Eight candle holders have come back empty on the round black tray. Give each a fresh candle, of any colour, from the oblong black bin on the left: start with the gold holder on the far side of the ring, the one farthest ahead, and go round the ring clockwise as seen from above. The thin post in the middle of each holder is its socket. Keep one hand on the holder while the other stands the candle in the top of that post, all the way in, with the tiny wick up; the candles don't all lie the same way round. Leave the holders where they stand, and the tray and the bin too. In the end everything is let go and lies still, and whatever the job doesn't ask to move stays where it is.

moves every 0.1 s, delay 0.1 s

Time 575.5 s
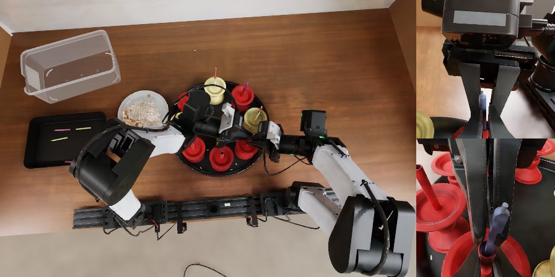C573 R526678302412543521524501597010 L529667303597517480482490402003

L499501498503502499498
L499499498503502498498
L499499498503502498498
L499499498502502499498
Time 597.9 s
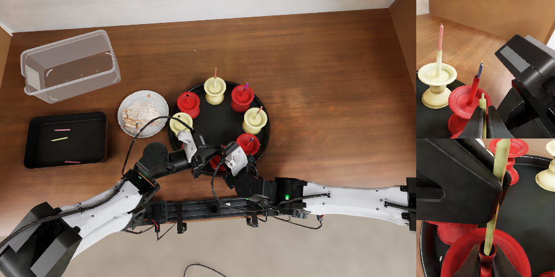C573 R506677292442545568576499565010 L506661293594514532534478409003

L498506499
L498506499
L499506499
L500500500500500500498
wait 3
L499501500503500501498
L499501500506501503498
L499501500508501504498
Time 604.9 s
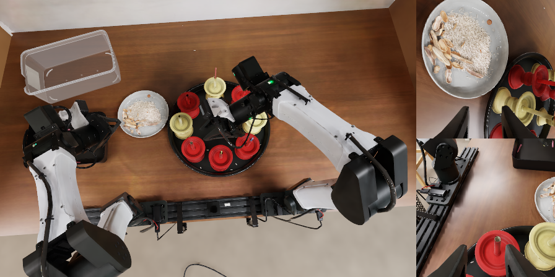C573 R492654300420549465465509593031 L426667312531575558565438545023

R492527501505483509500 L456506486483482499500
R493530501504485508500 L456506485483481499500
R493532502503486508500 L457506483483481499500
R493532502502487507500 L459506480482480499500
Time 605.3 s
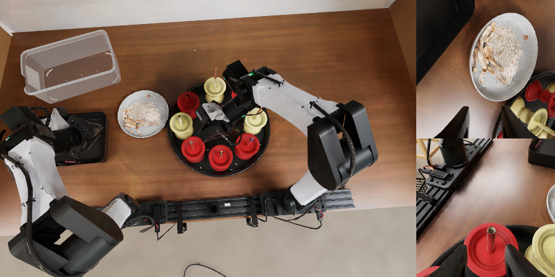C573 R490666301425548454450506587031 L413668307523584548553447566023

R494518501501491507500 L460508476482480498500
R495503500501494507500 L462509473482480498500
R495492500501497506500 L463511472481479498500
R495491501500499506500 L464512473481479498500
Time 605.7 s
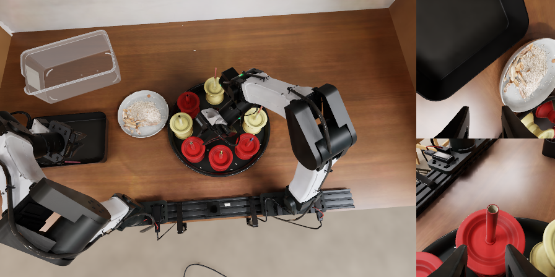C573 R490675302429547448443503582031 L401670300517592536537460584023

R495493500499499505500 L463519478481479498500
R495493500498500504500 L464525483481479498500
R496494500498500503500 L475520487485484498500
R497496499 L476521491486485499500
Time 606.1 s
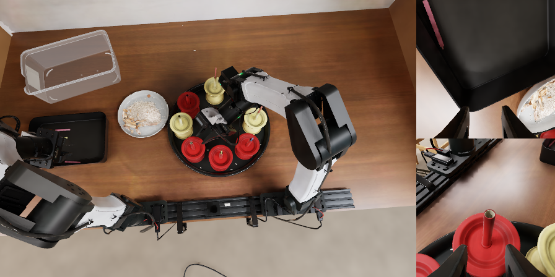C573 R489673302428546448442501581031 L391677295516596522519475595023

R498498499 L473521494487485500500
L473524495487485499500
L482517493490488499500
L484513494492489500500
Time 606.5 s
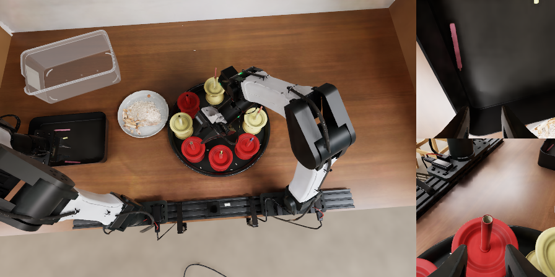C573 R489672302427544448442501582031 L384684294516598511508487599023

L484511495493490501500
L484513495493490500500
L487512494493491500500
L488510495494492500500
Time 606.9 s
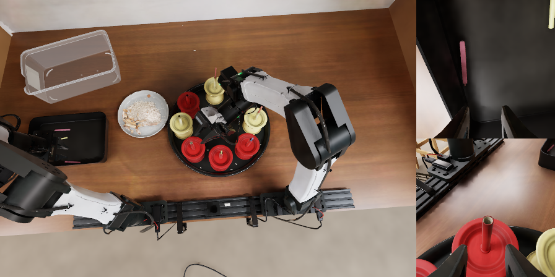C573 R488672302427544447442501581031 L380687294516599506501493600023

L489508495495493500500
L489508495495493500500
L490509495495493500500
L490509495495493500500
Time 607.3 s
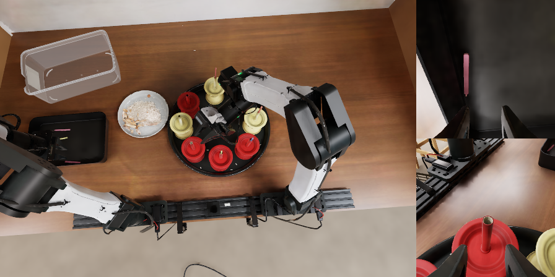C573 R488672302427544447442501581031 L378689294516599503497497600023

L492507495496494500500
L494504495497495500500
L495502495498496500500
L496502495498497500500
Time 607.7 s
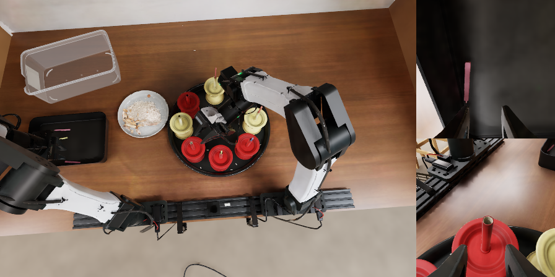C573 R488672302427544447442501581031 L377691294516599501494500600023

L496503494498497500500
L497503494498497500500
L498502495
L499502497
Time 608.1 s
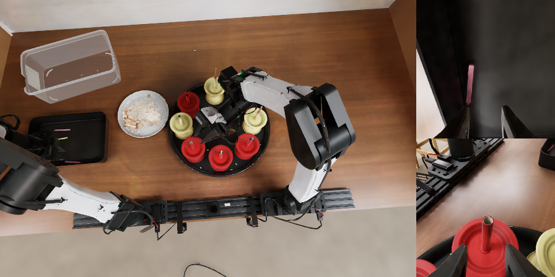C573 R488672302427544447442501581031 L376691293516599501492500600023

hold
hold
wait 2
L499508500
L498515499
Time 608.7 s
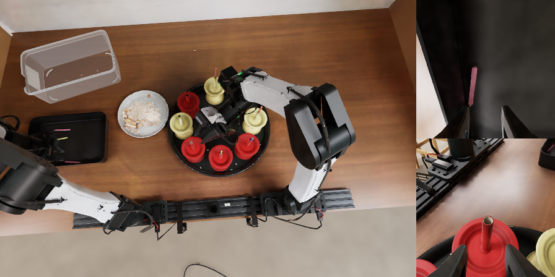C573 R488672302427544447442501581031 L376691293515599500491501600023

L500519498
L505515495
L508515494499501497500
L507514495499501497500
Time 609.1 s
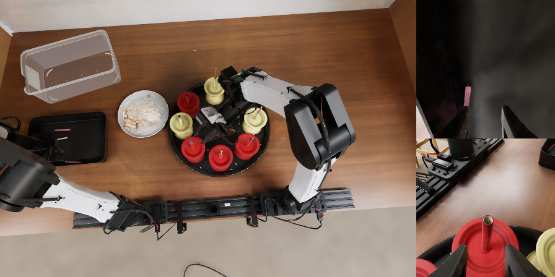C573 R488672302427544447442501581031 L373695294513599502491500600023

L507515494499501497500
L508514495499502497500
L508513495499502497500
L508513495499502497500
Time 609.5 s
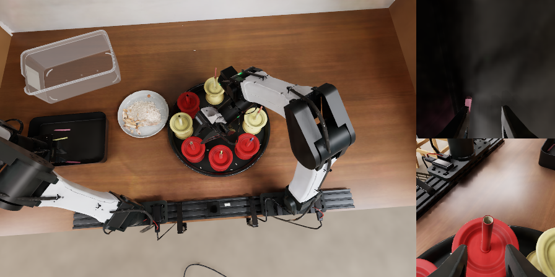C573 R488672302427544447442501581031 L373698293513599502490500599023

L508513495499502497500
L508510495499502497500
L508507495499502497500
L508506495499502497500
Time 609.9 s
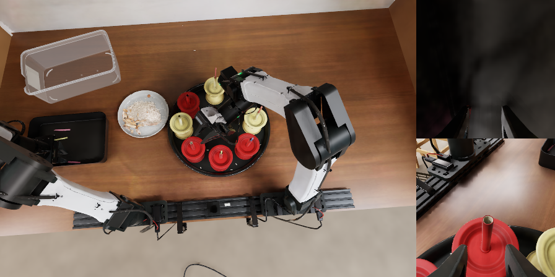C573 R488672302427544447442501581031 L373700293513599502490500599023

L508506495499502497500
L509506496499502497500
L508506496499502497500
L508505496499502497500
L508505496499501497500
L508505496499501497500
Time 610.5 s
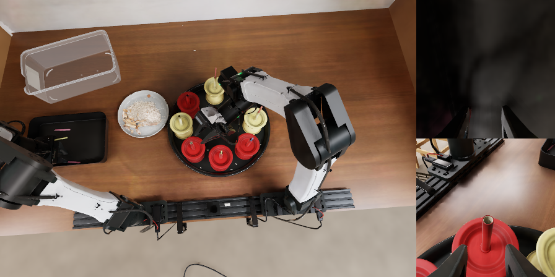C573 R488672302427544447442501581031 L373701293513599502491500600023

L508505497
L506503499
L504501501
L504501500
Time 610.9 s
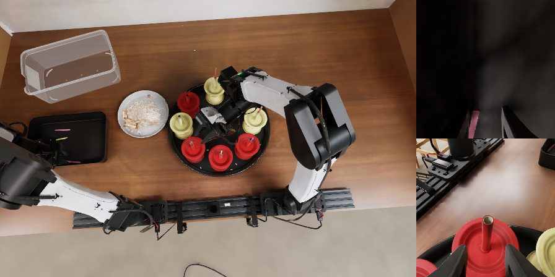C573 R488672302427544447442501581031 L374701292515599501491501600023

L503501500
L504501500500500499477
L504501501500500499477
L503501500500500499493
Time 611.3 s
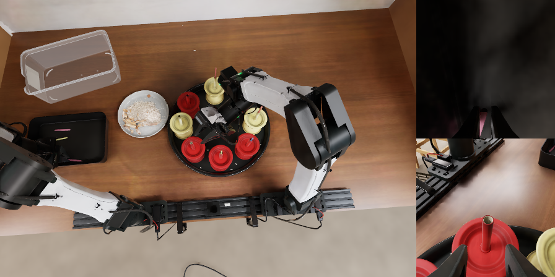C573 R488672302427544447442501581031 L374701292515599501491500600005

L503501500
L502501500
L502501500
L502500501500498499497
L502498501500496499497
L502497505500490499497
L500497509500483500497
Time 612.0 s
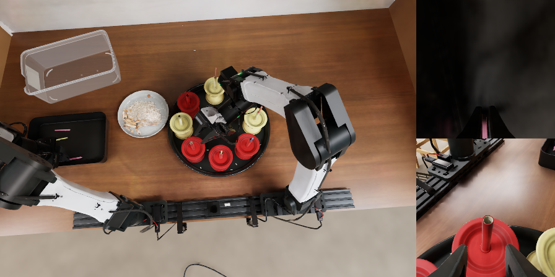C573 R488672302427544447442501581031 L374701292515599501490500599003

L499498512500478500497
L499500513500475500497
L499500511501481500514
L499500510501488500513
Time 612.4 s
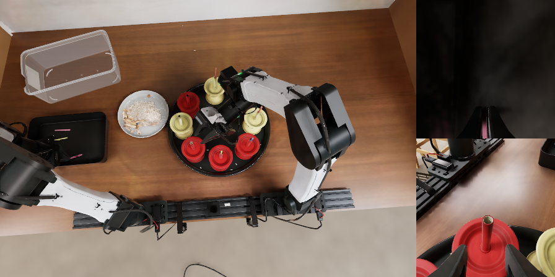C573 R488672302427544447442501581031 L374701292516599502472503596005

L499500510502493500510
L499500510502496500500
L499500510502497500500
L499500509
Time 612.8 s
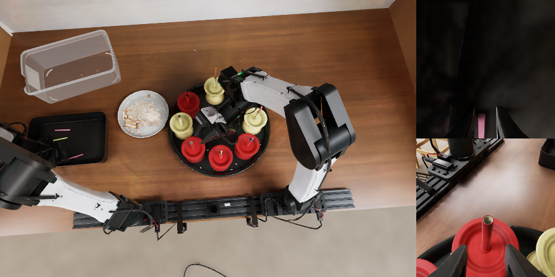C573 R488672302427544447442501581031 L374701293515599502465503594015

L495487515502501501509
L490474521502503501509
L481471530503506501500
L474473534504507503500
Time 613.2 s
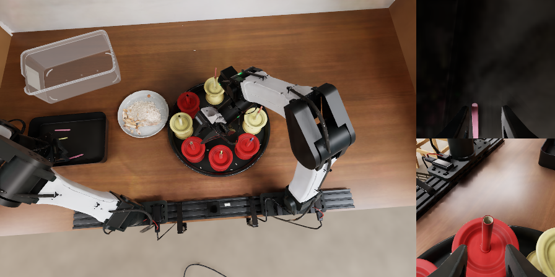C573 R488672302427544447442501581031 L373699295517599501466505594024

L476480531504508503500
L482485526503508502500
L485486523503508502500
L486487521503507502500
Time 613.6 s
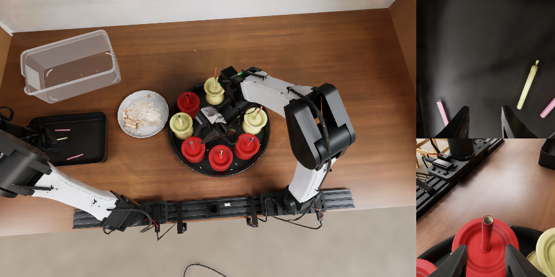C573 R488672302427544447442501581031 L366695302517599501471504596024

L489488518503507502500
L490488516503506502500
L492488515502505502500
L492488515502505502500
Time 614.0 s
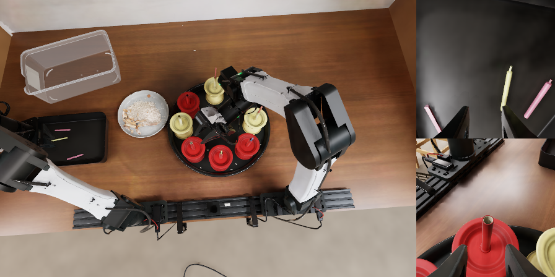C573 R488672302427544447442501581031 L363695306517599501475503597024

L492488515502505502500
L492488514502505503500
L494489512503504503500
L496489509502503502500
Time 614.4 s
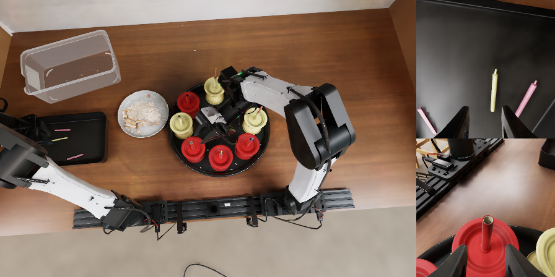C573 R488672302427544447442501581031 L361694308517599501478503597024

L497490508502502502500
L496490508502502502500
L497490507502502502500
L497490507502502502500
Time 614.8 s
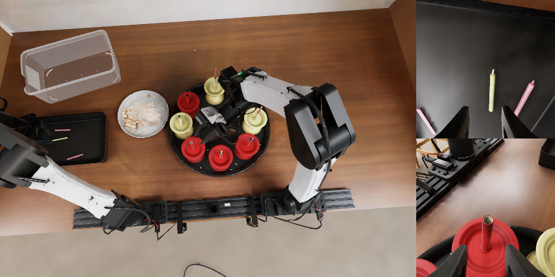C573 R488672302427544447442501581031 L361694308517599501478503598024

L498491506502502502500
L499493504
L499495502
L499496501
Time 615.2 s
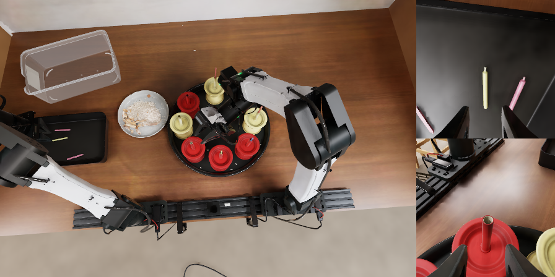C573 R488672302427544447442501581031 L360693310516599501480502598024

L499496501
L500497501
L500497501
L500497501
L500497501
L500497500
L499497500
L499497500
L500497500
L500498500
L500499500
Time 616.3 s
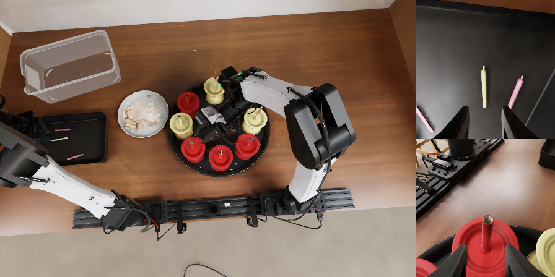C573 R488672302427544447442501581031 L360692310515599502480501598024

hold
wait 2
R495505496 L501510500
R491508494 L502518500
R490511490 L504523498
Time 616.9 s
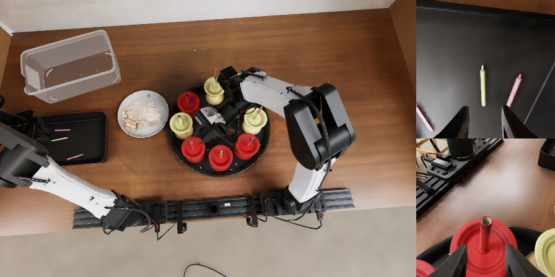C573 R487673302427544448442499581031 L360692310514599503480500598024

R494511488496501498500 L507524496497499498500
R496510489496501498500 L507522496497499497500
R497508491496501499500 L507522496497499497500
R498508491496501499500 L506523496497499497500
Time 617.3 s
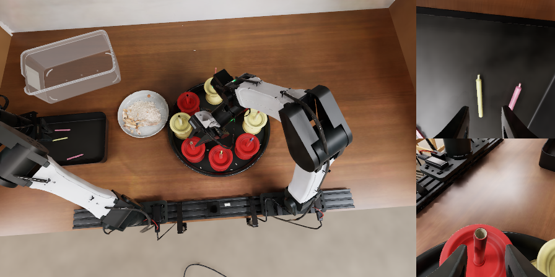C573 R484675300427545448441498581031 L360695311513599504480499598024

R498507491497501499500 L507524495496499497500
R498508490497501499500 L507524495496499497500
R498507490497500499500 L508526494496499496500
R500505492496500499500 L507524494496498496500
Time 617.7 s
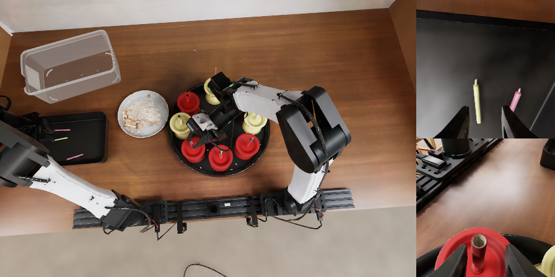C573 R482677299427545448441499581031 L360697311512599504481498598024

R501503494 L507522494496498496500
R502503495 L507521494495498496500
R502503495 L507520493495499496500
R502503495 L507520493495499496500
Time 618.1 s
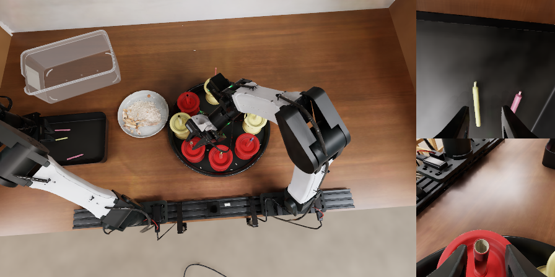C573 R482677298427545448441500581031 L360698311512599505481498598024

R502503495 L507520493496499496500
R501503496 L506517494496499496500
R500502497 L503509497498499498500
L501504499
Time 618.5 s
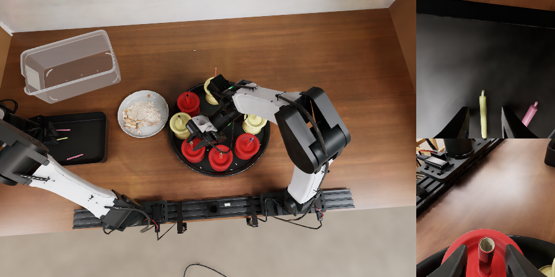C573 R482678298428544447442501581031 L362702310515599502480501598024

L501504499
L501504499
L501504499
L501503499
